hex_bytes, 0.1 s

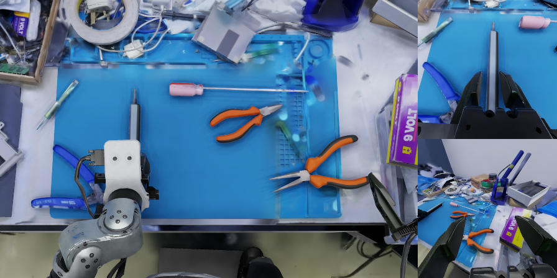R 271 674 94, -40 25 88, 91 3 41, 82. L -104 830 129, -1 71 70, 100 1 1, 29. Camera 847, 2 98 19, 100 -2 0

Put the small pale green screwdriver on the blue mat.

80080080080080080000086F7A67E47B77A7851A1B
